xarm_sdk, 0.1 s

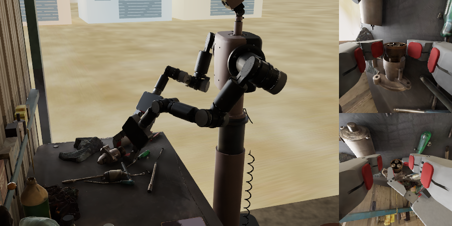R 514 -62 79, 48 42 -77, -67 75 -1, 75. L 580 4 27, 44 -48 -76, -55 52 -65, 26. Base. Camera 468 1687 856, -8 -94 -34, -100 8 0
right.set_servo_cartesian([514.3, -61.6, 79.1, -179.4, 39.4, -137.8])
right.set_gripper_position(603)
left.set_servo_cartesian([579.9, 3.5, 27.0, -139.4, -2.2, -135.2])
left.set_gripper_position(205)
base.move(0.0, 0.0, 0.0)

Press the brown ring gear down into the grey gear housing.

right.set_servo_cartesian([514.3, -61.6, 79.0, -179.4, 39.4, -137.8])
right.set_gripper_position(602)
left.set_servo_cartesian([581.0, 2.9, 27.9, -139.2, -2.3, -135.3])
left.set_gripper_position(17)
